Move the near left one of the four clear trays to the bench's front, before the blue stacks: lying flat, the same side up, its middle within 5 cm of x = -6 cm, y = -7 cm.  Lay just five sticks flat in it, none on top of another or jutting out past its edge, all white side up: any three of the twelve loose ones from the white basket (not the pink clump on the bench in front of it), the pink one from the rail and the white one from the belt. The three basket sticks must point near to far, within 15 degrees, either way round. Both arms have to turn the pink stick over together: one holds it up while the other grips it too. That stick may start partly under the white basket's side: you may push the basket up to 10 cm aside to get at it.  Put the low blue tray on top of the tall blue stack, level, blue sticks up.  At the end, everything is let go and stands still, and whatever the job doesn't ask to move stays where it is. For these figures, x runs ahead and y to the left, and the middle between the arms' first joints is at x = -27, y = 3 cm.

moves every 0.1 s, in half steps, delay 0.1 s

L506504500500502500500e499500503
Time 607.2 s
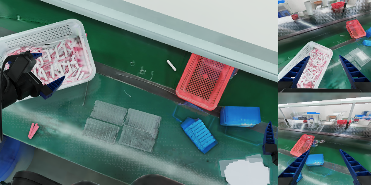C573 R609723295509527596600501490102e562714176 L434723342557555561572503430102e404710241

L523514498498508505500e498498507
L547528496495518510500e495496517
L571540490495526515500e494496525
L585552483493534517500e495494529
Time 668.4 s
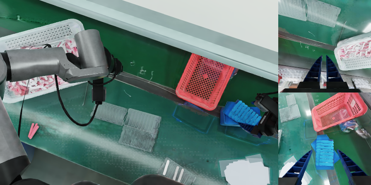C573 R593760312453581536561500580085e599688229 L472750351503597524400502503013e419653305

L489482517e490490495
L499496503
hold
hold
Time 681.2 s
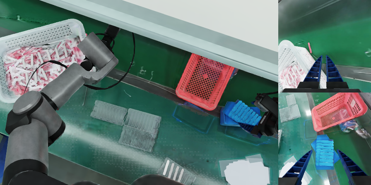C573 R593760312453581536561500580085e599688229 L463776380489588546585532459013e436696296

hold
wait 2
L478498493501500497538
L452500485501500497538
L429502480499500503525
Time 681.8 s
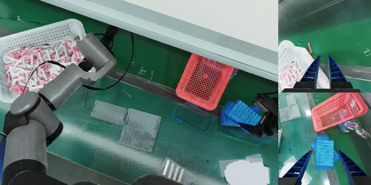C573 R593760312453581536561500580085e599688229 L461775379493588548586530458044e432696294

L421506479498498505507
L452504485
L459504487
L459504487
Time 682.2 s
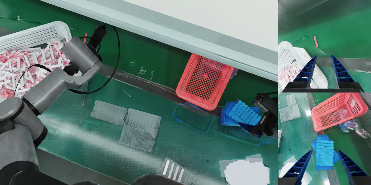C573 R593760312453581536561500580085e599688229 L452775377491588547586531458050e423696291

L453506487
L461506486
L473506488
L478506491
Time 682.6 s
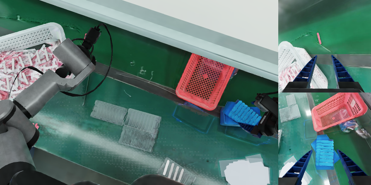C573 R593760312453581536561500580085e599688229 L446775376491588547586531459050e419695290

L487504494
L494504496
L499504498
L504504499
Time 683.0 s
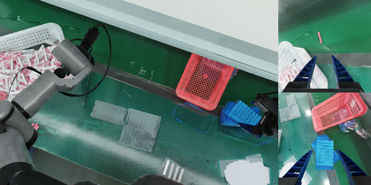C573 R593760312453581536561500580085e599688229 L445775375491588547586531459050e419695290

L506502500
L509500501
L509498501
L504500501
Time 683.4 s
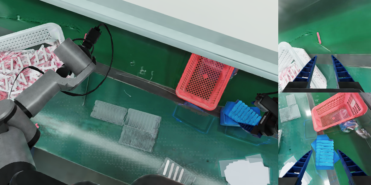C573 R593760312453581536561500580085e599688229 L447775376490588547586531459050e420696290

hold
hold
hold
L503496514505492496500e506504500
L509488550517474481500e529512503
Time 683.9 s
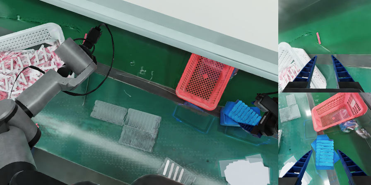C573 R593760312453581536561500580085e599688229 L447775376490588547586531460050e421696291

L511486581527452467500e550522504
L510496581528440460500e570524505
L512516557521440459500e573524502
L512532528513450464500e563518499
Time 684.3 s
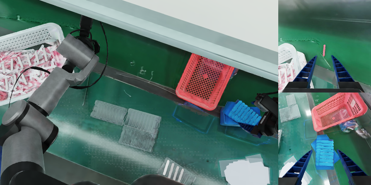C573 R593760312453581536561500580085e599688229 L449774392491580560599510502050e432700291

L510530509507468476500e542510498
L504514501503488490500e516504498
hold
hold
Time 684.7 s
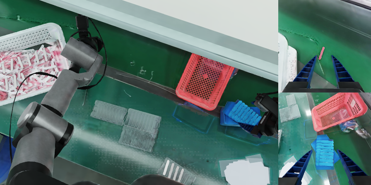C573 R593760312453581536561500580085e599688229 L450778393491579561599500515050e439702291

hold
hold
L498506501
L499512503
L501516502
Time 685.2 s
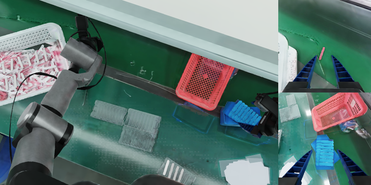C573 R593760312453581536561500580085e599688229 L450779393490579561599500516050e439701291

L503512501
L503510501e498486513
L503510501e499484515
L497508503
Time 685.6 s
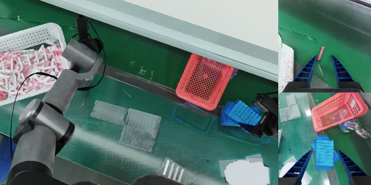C573 R593760312453581536561500580085e599688229 L450781393491579561599499516050e440700293

L499508503
L503504501
L504502499
L504500499
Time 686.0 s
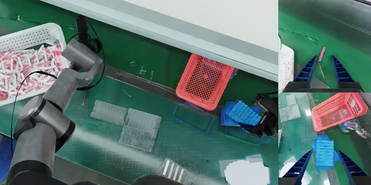C573 R593760312453581536561500580085e599688229 L449782394490579561599500516050e441699294

hold
hold
hold
hold
L502502499498500501460
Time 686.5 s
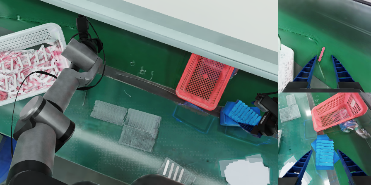C573 R593760312453581536561500580085e599688229 L450782394491579561599500516050e441699294

L502502499500500500460
L502500499500500500468
L502500499500500500487
hold
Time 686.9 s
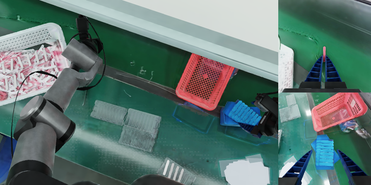C573 R593760312453581536561500580085e599688229 L450782393490579561599500516007e441699294

hold
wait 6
L502500499501500497500e495502498
L506496498500500489500e478506493
L509490495502502480500e459510485
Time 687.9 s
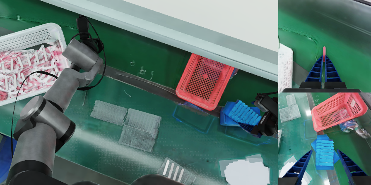C573 R593760312453581536561500580085e599688229 L451782393492579561599498516007e439699293

L510478492503502473500e441514476
L514470485505504471500e432514471
L518460479504506469500e429510468
L520454474503508471500e433506466
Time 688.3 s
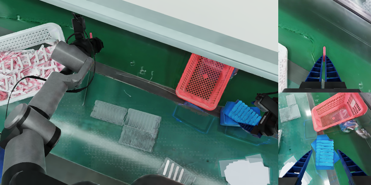C573 R593760312453581536561500580085e599688229 L456776390512577563596475512007e428701288

L520452472502510476500e440502468
L516460473502508482500e453498474
L509474482502506489500e469498483
L504490492e487500492
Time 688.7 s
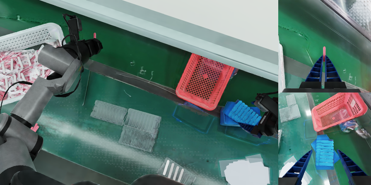C573 R593760312453581536561500580085e599688229 L460768386526574563592462507007e418702283

L497496499
hold
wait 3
L518502490499502496500e501504497
L572508458495512485500e505516485
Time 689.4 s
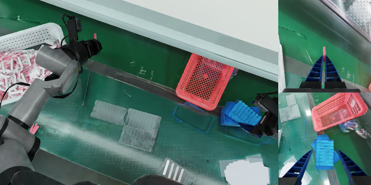C573 R593760312453581536561500580085e599688229 L460768385527573563592462506007e417702282

L641510412489524470500e512532468
L693496366487534456500e516544450
L717466334485540446500e518550436
L719426315486540437500e521550427
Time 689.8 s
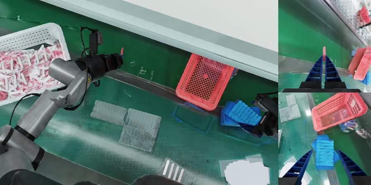C573 R593760312453581536561500580085e599688229 L491767365555567550580441493007e419708275

L700382311490538429500e523548420
L666348321493532431500e523542415
L623332344496526434500e523534422
L583336375498520441500e522524431
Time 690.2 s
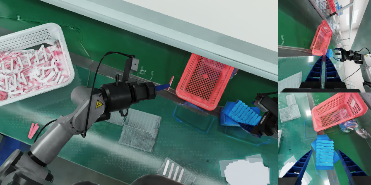C573 R593760312453581536561500580085e599688229 L529741328590534527539410481007e424717260

L545368412499512456500e517516445
L520416448501506472500e511510466
L506468481500502489500e504504486
L501494497
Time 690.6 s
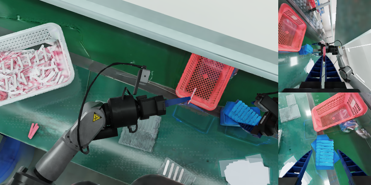C573 R593760312453581536561500580085e599688229 L538718312598508519512403478007e427720250

hold
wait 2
R491498499498504507500e499502498
R468490499494518525500e499508492
R442478497489532546500e500514481
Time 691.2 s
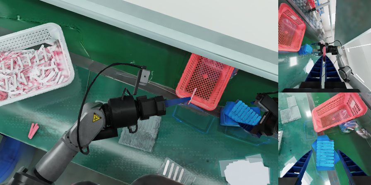C573 R590758312449578537565506576085e599689228 L538718312598508519512403479007e427720250

R430468493483542561500e499520473
R430456493478546569500e499524466
R439446494477544572500e497524467
R452444496478538569500e496520470
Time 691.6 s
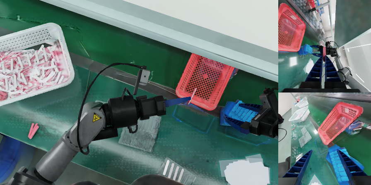C573 R577750312432557546573544553085e598692224 L538718312598508519512403479007e427720250

R469452496481528555500e498516475
R486472496487518534500e498510484
R495488498495506515500e499504492
hold
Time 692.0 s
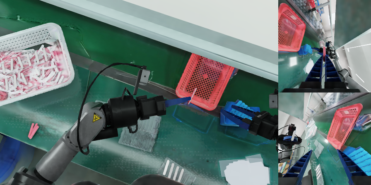C573 R571742311424538553561572534085e598695219 L538718312598508519512403479007e427720250

hold
hold
hold
R475490502498502513500e490512497
R420460507494506549500e466536495
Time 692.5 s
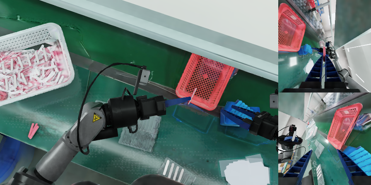C573 R570741311424537553559573534085e597696219 L538718312598508519512403479007e427720250

R374424508490510586500e439562490
R373400507485510603500e421572486
R409400500486508598500e420564484
R455428499492506567500e442540486
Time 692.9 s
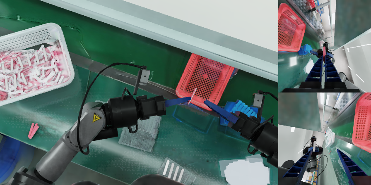C573 R546722313419487557501597523085e586706218 L538718312598508519512403479007e427720250

R487474498497502527500e475518494
R502492499500502506500
hold
hold
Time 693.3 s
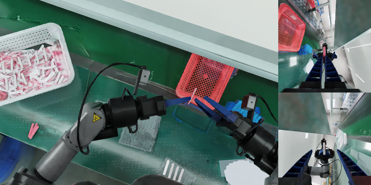C573 R545718313422478558489597522085e580710217 L538718312598508519512403479007e427720250

hold
hold
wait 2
R489498506500500500460
R482496509500500500460
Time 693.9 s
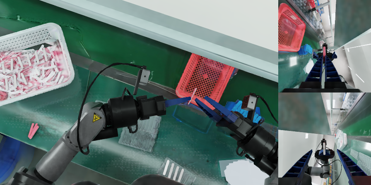C573 R545718313422478559489597522079e580710217 L538718312598508519512403479007e427720250

R479496507500498500460
R483498506500498500469
R484498508500498500481
R484496508499500498492e509494501
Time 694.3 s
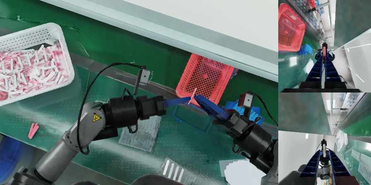C573 R542717315422477559489597522026e579710217 L538718312598508519512403479007e427720250

R484496508e512494498
R484502502
R491502499
hold
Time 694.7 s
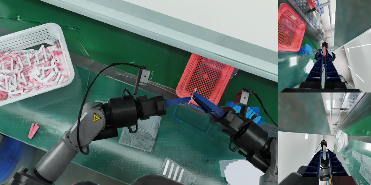C573 R539716316422478559489597522022e580710217 L538718312598508519512403479007e427720250

hold
hold
hold
R500502500500498500484
R500502500500498500484
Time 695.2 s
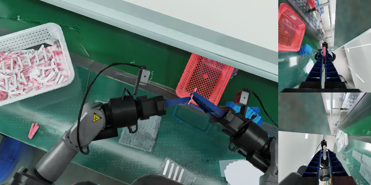C573 R539717316422478559489597522018e580710217 L538718312598508519512403479007e427720250

R498500501502500499492
R498500501
hold
hold
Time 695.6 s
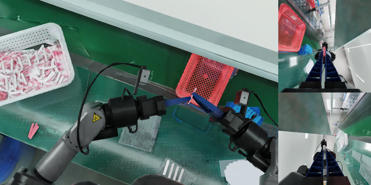C573 R539717316422478559489597522007e580710217 L538718312598508519512403478007e427720250

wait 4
L500500500500500500523
L500500500500500500523
L500500500500500500515
hold
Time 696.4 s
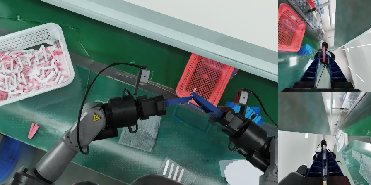C573 R539717316422478559489597522007e580710217 L538718312598507519512403479029e427720250

hold
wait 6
L464502500497500499500e483498483
L388500489e448486442
L330496475e421472409
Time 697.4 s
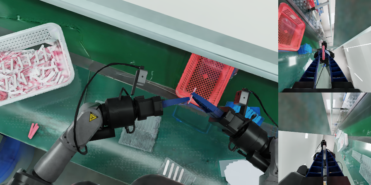C573 R539717316422478559489597522007e580710217 L533717311598506518510403479029e425720247

L355494473501496504500e432470420
L429498485e466482459
L482502496
hold
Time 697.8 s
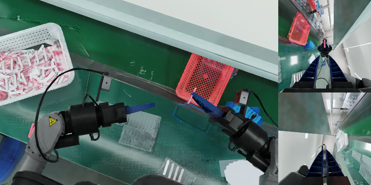C573 R539717316422478559489597522007e580710217 L511716307598507519511403479029e414716235

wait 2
R488520485502492487500e511494502
R466576440506470451500e537476504
R468644380508444414500e563456505
R512678337508428402500e576442505
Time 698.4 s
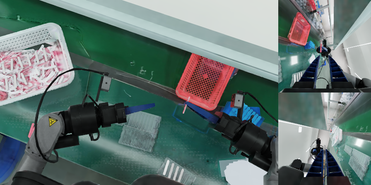C573 R534732304409504540516595527007e586705217 L511716307598507519511403479029e414716235

R562664334503430412500e569440503
R571608382498452441500e547456500
R537542449498480475500e522480501
R507508491499496496500
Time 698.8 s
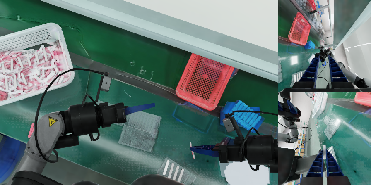C573 R544756280411544508544581539007e596697218 L511716307598507519511403479029e414716235

hold
hold
hold
hold
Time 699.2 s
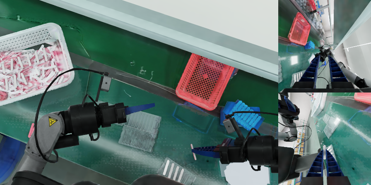C573 R544756280411544508544581538007e596697218 L511716307598507519511403479029e414716235

R494504496503494497500e501498502
R484514484512478487500e501496508
R472528469525456474500e502490518
R465540459539434467500e503484527
R468548450549416464500e502480535
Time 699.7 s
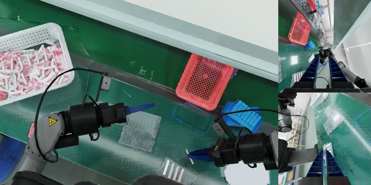C573 R540760275416555495542570558007e597696221 L511716307598507519511403479029e414716235

R478552444554402462500e503476539
R491550446559390464500e504472541
R502546453561380468500e502468542
R509538461556378474500e502466542
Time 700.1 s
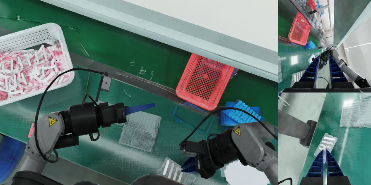C573 R538773264453584472487525596007e597690229 L511716307598507519511403479029e414716235

R512526468550380480500e501466538
R512518474543388485500e503466533
R507508478537400489500e501468527
R503502480528416494500e501474521
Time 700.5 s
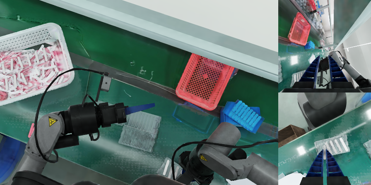C573 R540777259484596476426504567007e597685235 L511716307598507519511403479029e414716235

R500500483520436495500e502480516
R499500490512462498500e500488511
R497498497504484501500e499494504
hold
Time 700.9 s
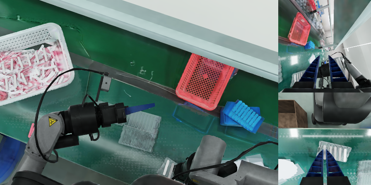C573 R540777256494598483406500534007e597681238 L511716307598507519511403479029e414716235

hold
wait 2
R501506502
R499512504500502500500
R497516503
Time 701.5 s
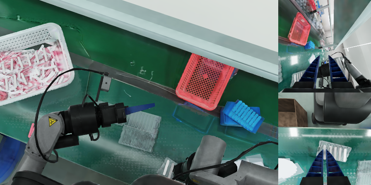C573 R540777257494599484406500534007e597681238 L511716307598507519511403479029e414716235

R496516501500504500500e494494513
R498516501e494492513
R501508502
hold
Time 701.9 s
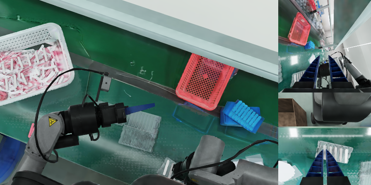C573 R540780257494599484406500535007e596681240 L511716307598507519511403479029e414716235

hold
hold
R500502500500500500507
R500500500500500500507
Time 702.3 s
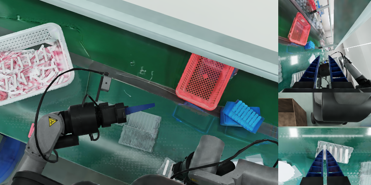C573 R540780257494599484406500535008e596680240 L511716307598507519511403479029e414716235

R500482500500500500505
R500464500
R499472503
R499490504e501484508
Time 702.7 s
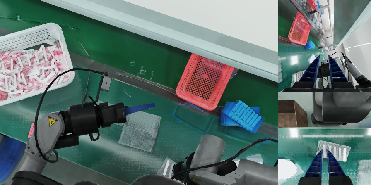C573 R540776257494599484406500535013e597678240 L511716307598507519511403479029e414716235

Re500490506
hold
hold
hold
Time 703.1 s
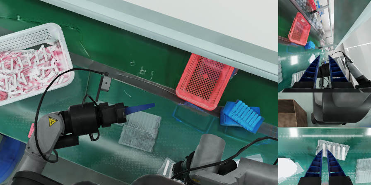C573 R540776257494599484406500535013e597677241 L511716307598507519511403479029e414716235

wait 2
R505480502500500500540 L500500500500500500531
R510466503500500500540 L500500500500500500531
R510462509500500500533 L500500500500500500519
R506470506500500500514
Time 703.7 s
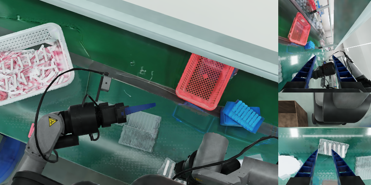C573 R541772257494598483407500536050e598674241 L511716307598507519511403479058e414716235

R505476507503500501505e505468509
R503480503e506466511
R506482504
R503486503
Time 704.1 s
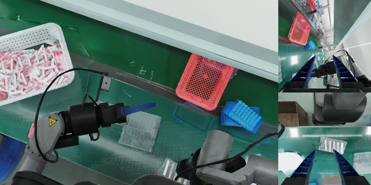C573 R542767258494598484407500536059e600669242 L511716307598507519511403479059e414716235

R503490501
R503490501
R501488502
R501488504e499480509
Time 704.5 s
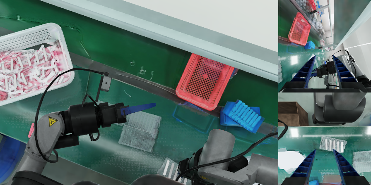C573 R543766258494598484407500536059e600667242 L511716307598507519511403479059e414716235

R501492502e497480510
R503496501
hold
hold
